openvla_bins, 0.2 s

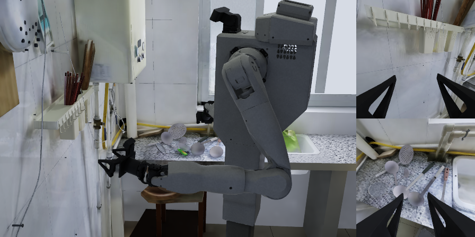R 149 24 2446, -23 42 88, 97 6 23, 53. L -267 147 1456, -89 -29 35, 43 -32 84, 89. Camera 1078, 0 -94 -34

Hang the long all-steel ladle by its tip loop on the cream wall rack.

152 133 163 108 159 142 154 109 121 100 136 125 143 252
